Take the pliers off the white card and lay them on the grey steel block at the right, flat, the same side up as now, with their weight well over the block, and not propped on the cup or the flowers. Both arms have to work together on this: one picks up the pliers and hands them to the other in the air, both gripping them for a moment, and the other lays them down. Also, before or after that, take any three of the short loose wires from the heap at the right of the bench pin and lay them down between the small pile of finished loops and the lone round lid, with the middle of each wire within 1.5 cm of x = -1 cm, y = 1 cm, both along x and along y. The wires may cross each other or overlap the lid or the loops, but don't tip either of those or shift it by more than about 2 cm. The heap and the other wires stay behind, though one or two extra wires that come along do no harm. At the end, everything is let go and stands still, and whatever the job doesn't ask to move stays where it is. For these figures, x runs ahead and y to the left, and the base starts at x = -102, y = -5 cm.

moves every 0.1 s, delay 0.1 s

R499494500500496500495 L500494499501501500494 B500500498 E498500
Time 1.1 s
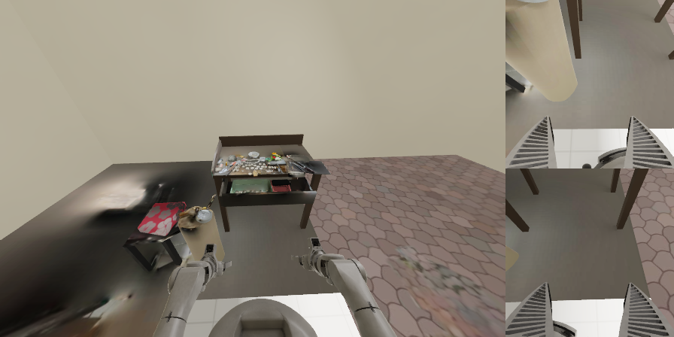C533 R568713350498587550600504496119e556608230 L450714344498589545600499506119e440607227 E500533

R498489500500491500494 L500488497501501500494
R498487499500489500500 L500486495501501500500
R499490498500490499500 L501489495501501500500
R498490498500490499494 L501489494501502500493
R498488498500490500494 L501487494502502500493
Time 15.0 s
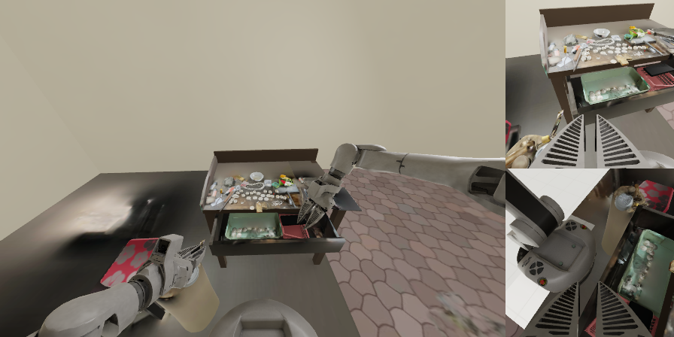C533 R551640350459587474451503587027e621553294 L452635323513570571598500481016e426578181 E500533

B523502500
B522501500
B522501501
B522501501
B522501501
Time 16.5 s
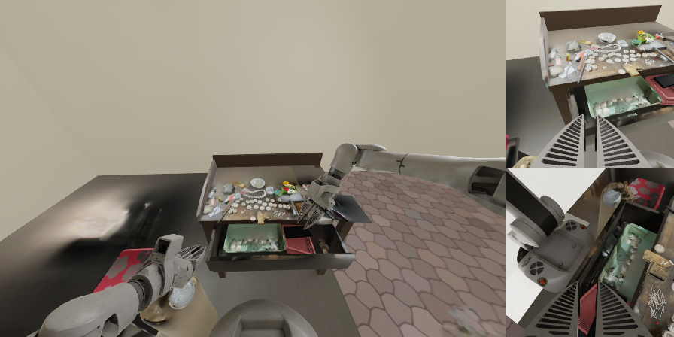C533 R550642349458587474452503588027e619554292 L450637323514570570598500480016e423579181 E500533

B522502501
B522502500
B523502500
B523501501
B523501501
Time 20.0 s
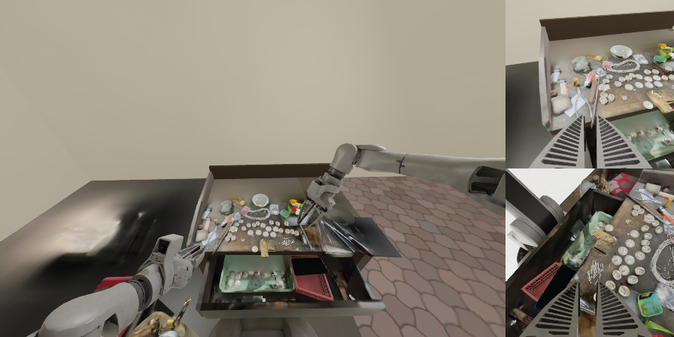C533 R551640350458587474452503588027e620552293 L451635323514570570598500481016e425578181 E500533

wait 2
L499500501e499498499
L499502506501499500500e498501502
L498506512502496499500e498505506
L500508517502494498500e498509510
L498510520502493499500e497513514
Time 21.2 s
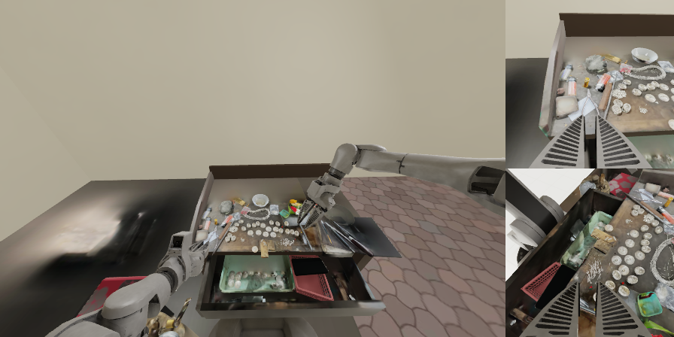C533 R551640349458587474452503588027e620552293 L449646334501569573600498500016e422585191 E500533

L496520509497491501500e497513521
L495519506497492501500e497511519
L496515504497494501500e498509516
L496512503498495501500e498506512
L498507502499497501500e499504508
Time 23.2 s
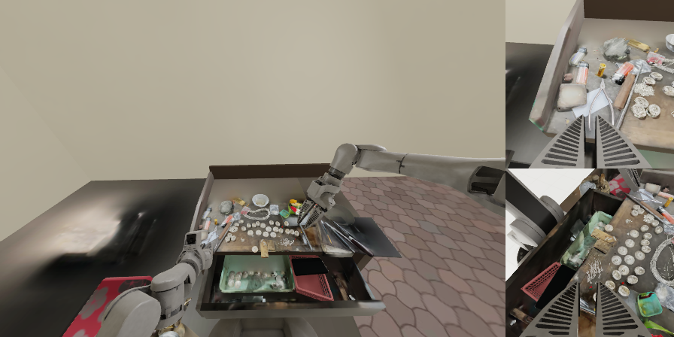C533 R551640349458587474452503588027e620552293 L447660340489573567599500516016e421594205 E500533

L498504506
L498502505
L498500503500500501492
L498499501500500501492
L498500500
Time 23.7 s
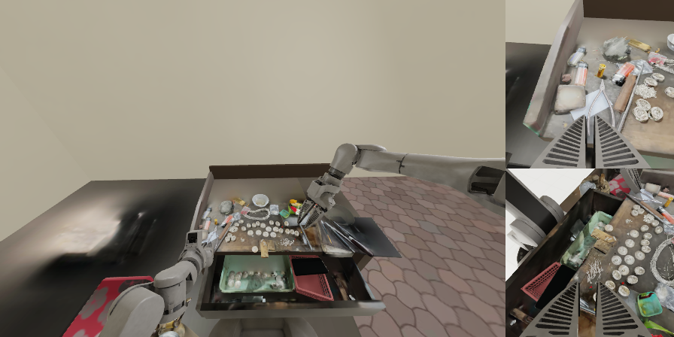C533 R551640349458587474452503588027e620552293 L447661342489573567599500516006e421594206 E500533

hold
hold
hold
L500500500500500500494
L500500500500500500494
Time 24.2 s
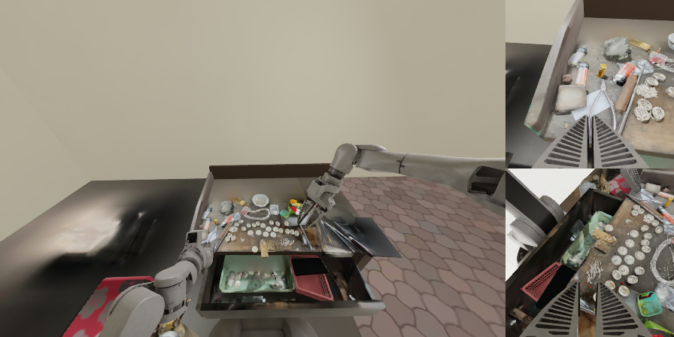C533 R551640349458587474452503588027e620552293 L446661342489573567599501516004e421594206 E500533

hold
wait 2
L500497500
L500493500
L500488499
L500485499
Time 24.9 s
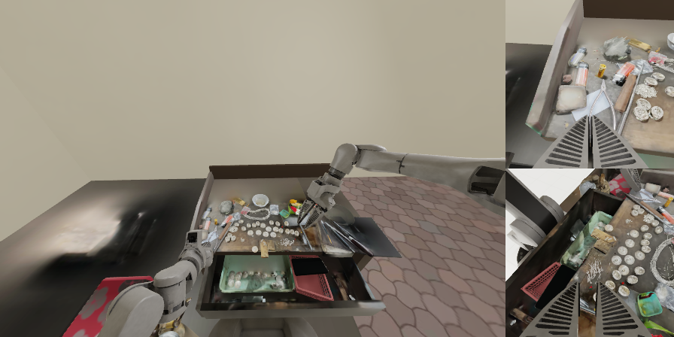C533 R551640349458587474452503588027e620552293 L446660342488573567599501516003e421595206 E500533

L501484498
L501484497
L501490498
L501497499
hold
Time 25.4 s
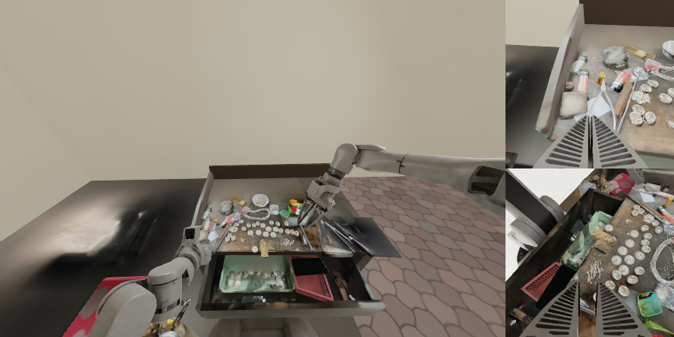C533 R550640349458587474452503588027e620552293 L446654341488573567599501516003e422595206 E500533

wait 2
L501499501500501499498e497498499
L501499503501504499498e490495500
L502499506502508500498e481490502
L501499508502512501498e473485504
L501497509502515501498e467480507
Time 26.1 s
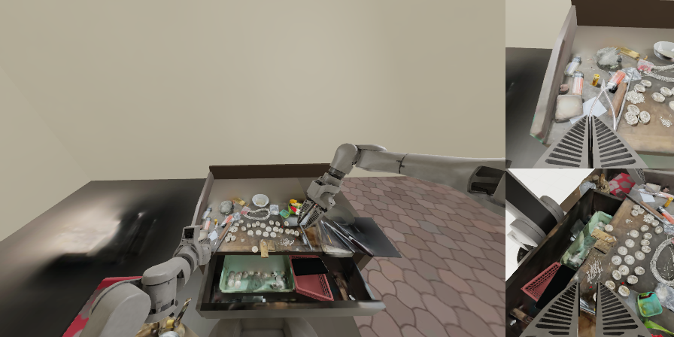C533 R550640349458587474452503588027e620552293 L448654343495572569600499508003e417592206 E500533

L503494509502518501498e463475510
L507491507502520501498e461470512
L511489504501522501498e461466515
L515486500500524501498e463463518
L517484496500525501498e466461520
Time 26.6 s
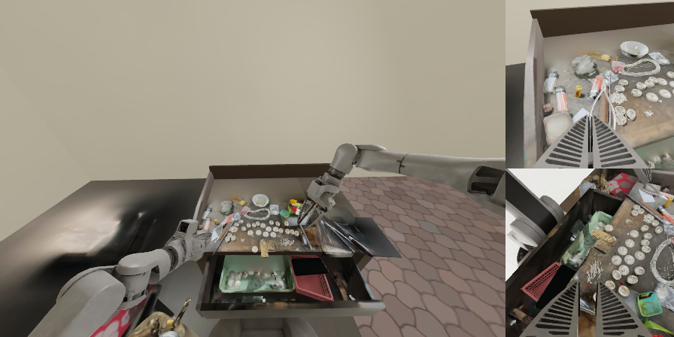C533 R550640349458587474452503588027e620552293 L452648346521570568595500470003e398577212 E500533

L518483491499525501498e470461520
L518484488498523502498e476463521
L516485487498521502498e481467520
L514487486498518501498e486472517
L510490488498513501498e490478513
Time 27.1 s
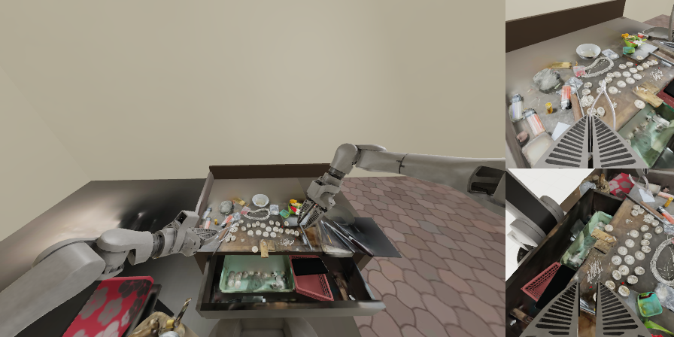C533 R550640349458587474452503588027e620552293 L461640342542572555579500439003e387562220 E500533

L505495493499508502498e494486509
L503498497500503501498e498494504
hold
hold
L501498501
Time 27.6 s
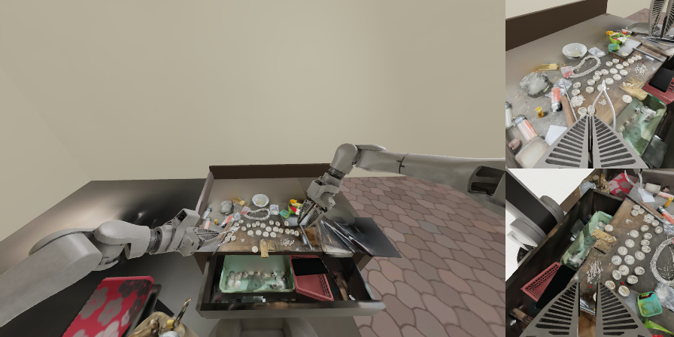C533 R550640349458587474452503588027e620552293 L463639339546573550573501432003e385557223 E500533

L501498501
hold
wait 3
R493499500500499501500e498500503
R474497499499498504500e492499510
R447494496497496507500e483497520
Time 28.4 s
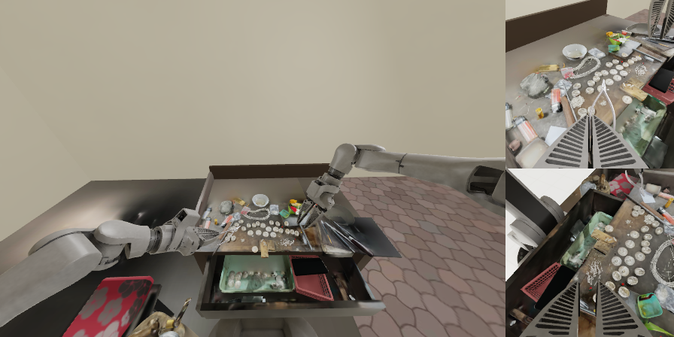C533 R547640349457586473451503587027e617552296 L463638339546573550573501432003e385557223 E500533

R426490494496494508500e474493530
R414486492496492508500e466487536
R411485490496492507500e460481539
R414486489497493505500e455474538
R423489491499494501500e451468535
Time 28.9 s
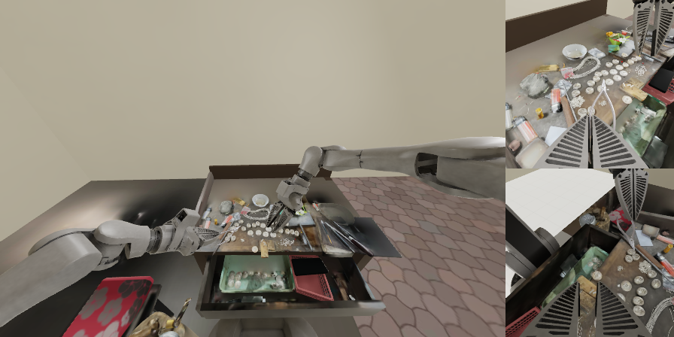C533 R512637342450577461443505582027e604547308 L463638339546573550573501432003e385557223 E500533

R435493497502495497500e449464531
R448497504504497495500e449461525
R461499511506499494500e452461518
R472500519508499493500e456463512
R480499522509500493500e462468507
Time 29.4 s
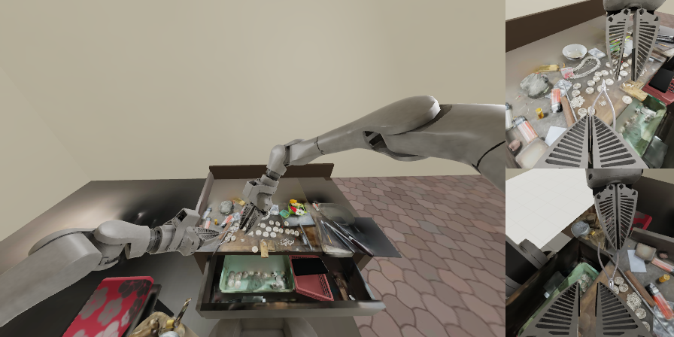C533 R485637342458582462441507580027e581530320 L463638339546573550573501432003e385557223 E500533

R486498521508500495500e472475503
R493498514505500497500e483484501
R496498507503500499500e492493500
R497498502
hold
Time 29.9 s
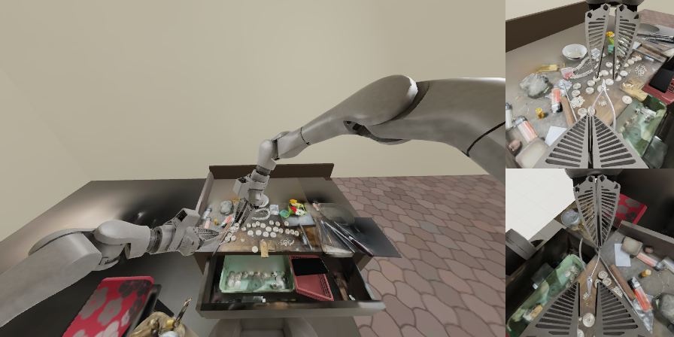C533 R482637348462587469441503581027e572522321 L463638339546573550573501432003e385557223 E500533

hold
hold
R497505500
R495511498
R494515496
R495513496
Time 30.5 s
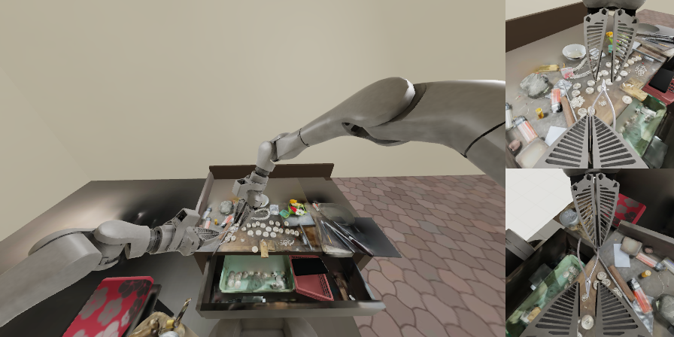C533 R481639348461587469442503581027e571523321 L463638339546573550573501432003e385557223 E500533

R496511496
R496510496
R498507497500499500473
R500504499500499500473
R500502500500500500491
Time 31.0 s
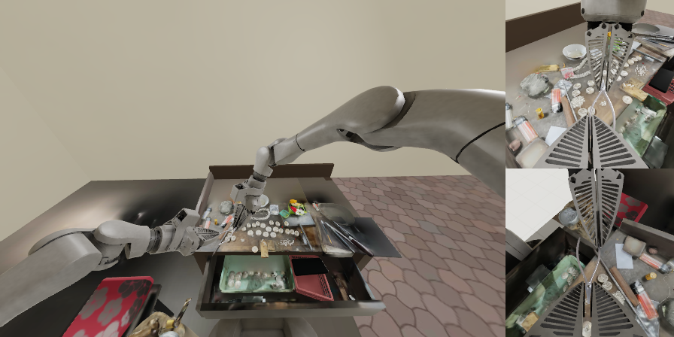C533 R479643347462587469442503581010e569526322 L463638339546573550573501432003e385557223 E500533

R500501499500500500491
R500501499500500499491
hold
hold
hold
hold
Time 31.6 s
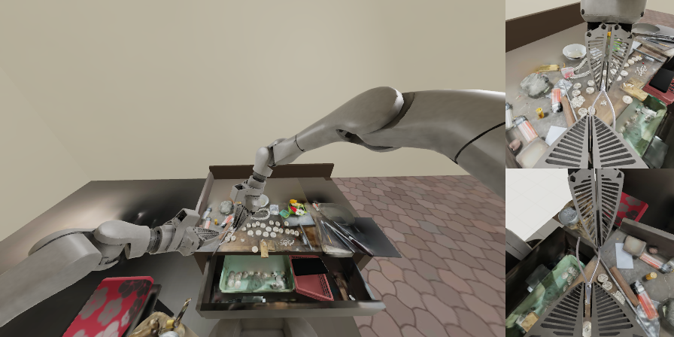C533 R479643347462587469442503581010e569526322 L463639339546573550573501432003e385557223 E500533

hold
hold
L500500500500500500518
L500500500500500500518
L500500500500500500515
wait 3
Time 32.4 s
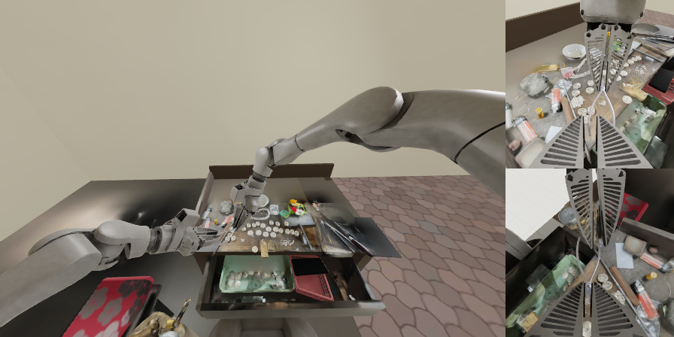C533 R479643347462587469442503581010e569526322 L463639339546573550573501432019e385556223 E500533

hold
R501500500 L497496498
L495493496
R501499500 L495495493
L495497492
R502499500 L496499493
R502497500 L496496494
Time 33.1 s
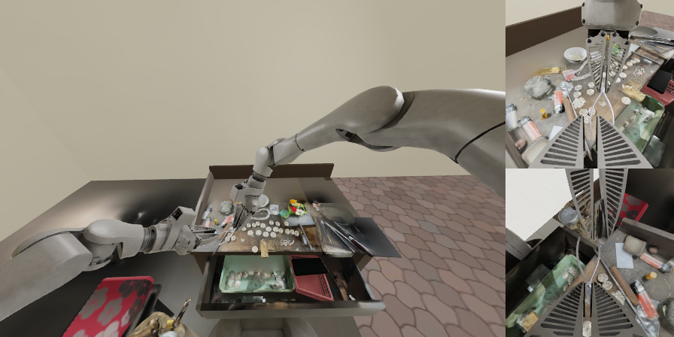C533 R479643347462587469442503581010e569525322 L461635338547572551573501432019e385555220 E500533

R501494500 L495491495
R501492500 L495489494
R502491500 L496489493
R501490500 L496490493
R500493500 L497494495
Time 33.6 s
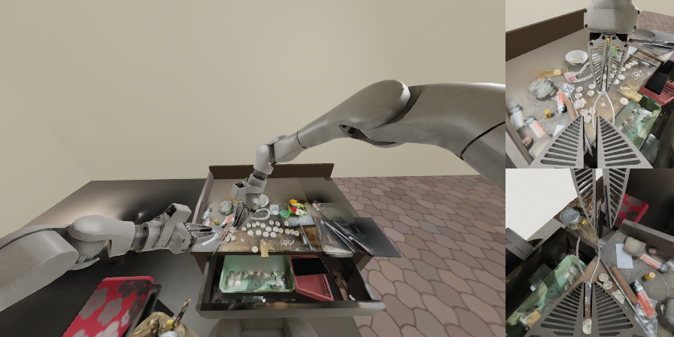C533 R480640347462587469441503581010e570523321 L459629336546573551573502432019e385554217 E500533

R499496500 L499499496
L499502497
L499502498
L499502499
L499501499
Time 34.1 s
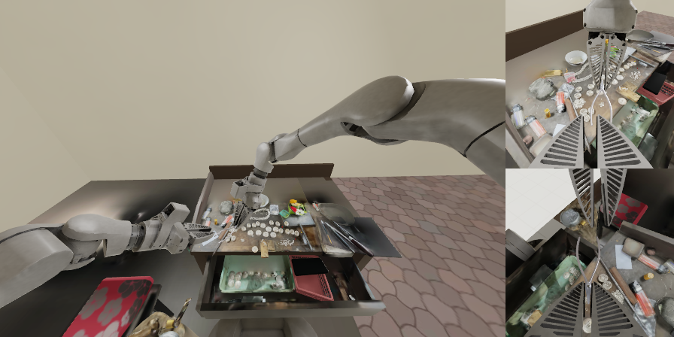C533 R480639347462587469441503581010e571522321 L459628335546573551573501432019e385553216 E500533

hold
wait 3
R507501504500501500491e506502500
R525502512500504500491e519502498
R549506521500508500491e535501495
R567508524500512500491e548500491
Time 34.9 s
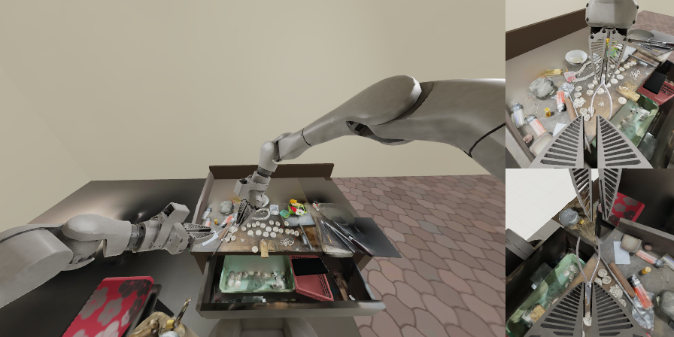C533 R488639351460587471446503584010e578522320 L459628335546573550573501432019e385553216 E500533

R575508523500514500491e556501485
R575507518500514500491e556502480
R569509511500514501491e551503478
R554508505500511501491e541503479
R534504501500507501491e526503485
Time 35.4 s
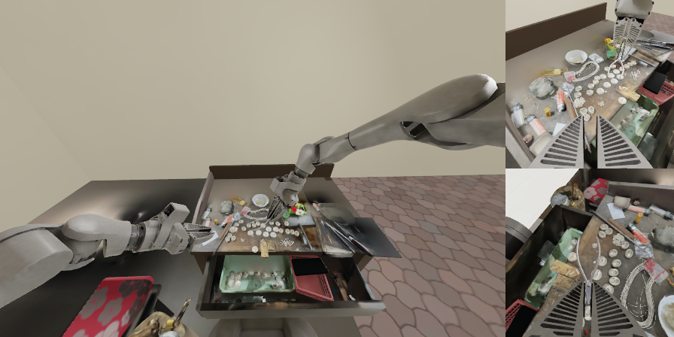C533 R521643358454587480466504594010e599523314 L459628335546573550573501432019e385553216 E500533

R515502501500503501491e511502493
R505501501
R502502500
R502502500
R502502500
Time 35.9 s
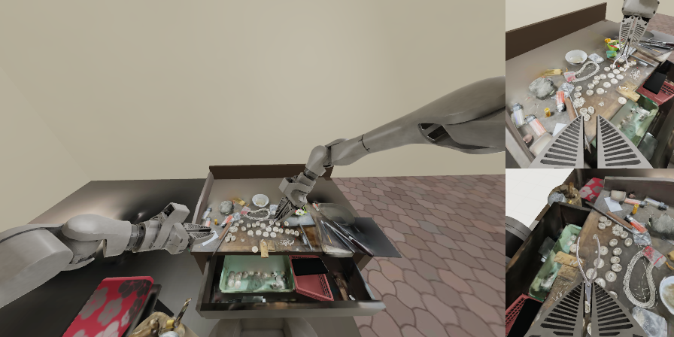C533 R525643359453586481468503595010e605524310 L459628335546573550573501432019e385553216 E500533

R502502500
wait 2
R511503506500503500491e504503498
R539508521500509501491e515514490
R575514532500516502491e527525480
R603521529499521501491e533531472
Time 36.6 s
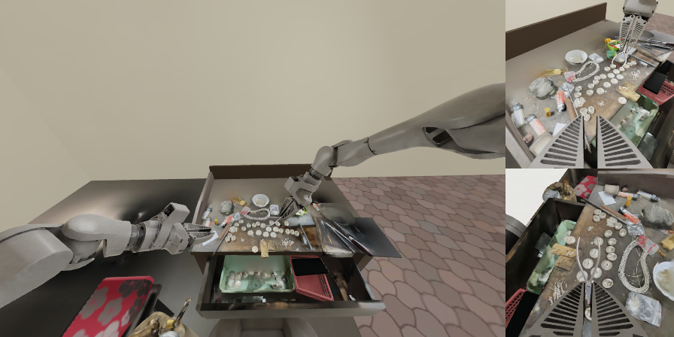C533 R538645367450586487478502598010e609528307 L459628335546573550573501432019e385553216 E500533

R608524516499520500491e531529470
R580518504499514499491e521520477
R536508499499506500491e509510489
R508501499
hold
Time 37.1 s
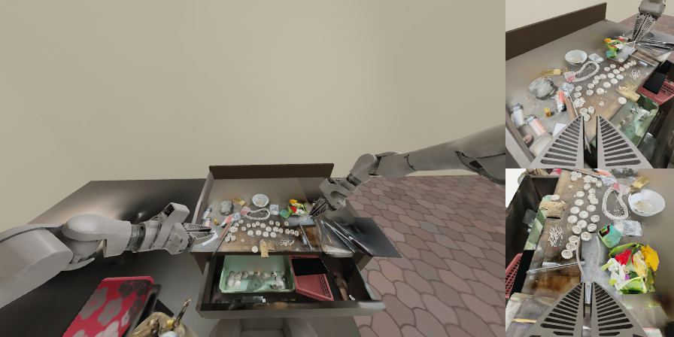C533 R571653371449586495497504600010e618536299 L459628335546573550573501432019e385553216 E500533

R497498501
R497498501
R497498501
hold
hold
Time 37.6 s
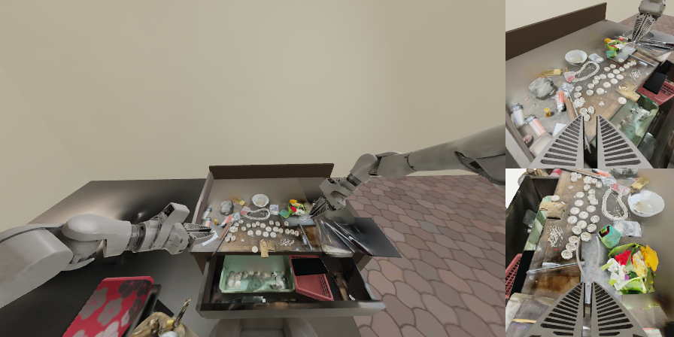C533 R570652371449586495497504600010e618537299 L459628335546573550573501432019e385553216 E500533

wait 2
R500506501
R499512502500501499491
R499516501
R500515501
R501512505500500497491
R500508508500500496491
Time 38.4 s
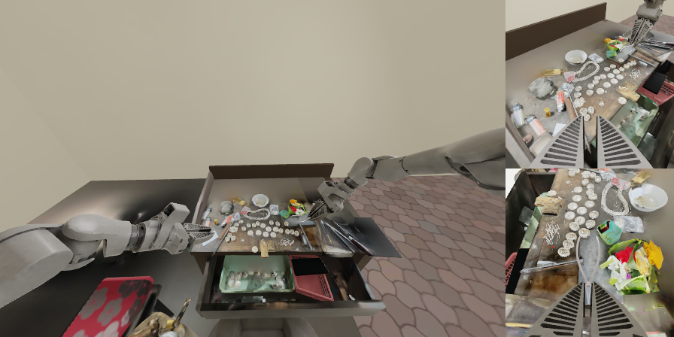C533 R570658372450587495498504600010e616539301 L459628335546573550573501432019e385553216 E500533

R500505510500500495491
R501505509501500494491
R501504506501500495491
R502502502500500496491
R503502501500500497514
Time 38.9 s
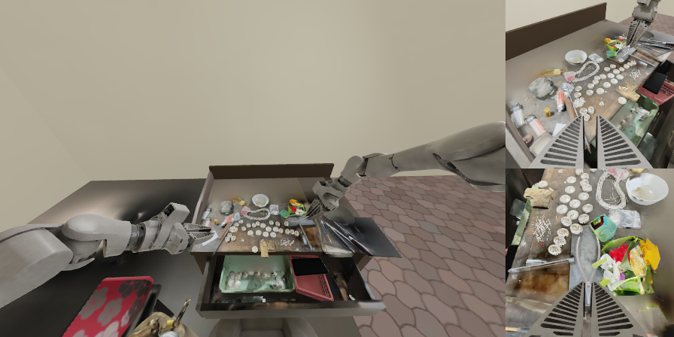C533 R569659375456590496499504600010e614539303 L459628335546573550573501432019e385553216 E500533

R503501501500500498512
R503501500500500499510
R503501500
R503501500
R503501499
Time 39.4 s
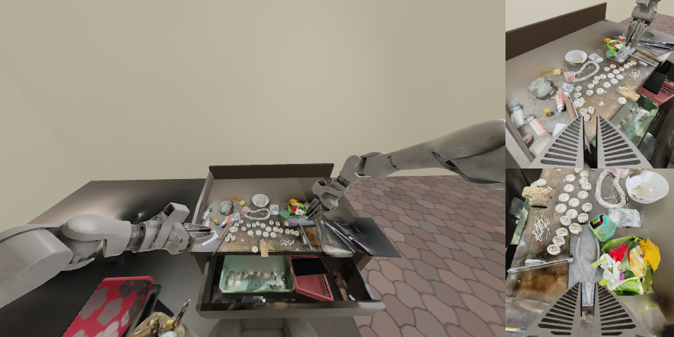C533 R569659376457590496499504600019e613538304 L459628335546573550573501432019e385553216 E500533

R505496500
R506490501
R505490500
R505491498501497494500
R505491496502494489500
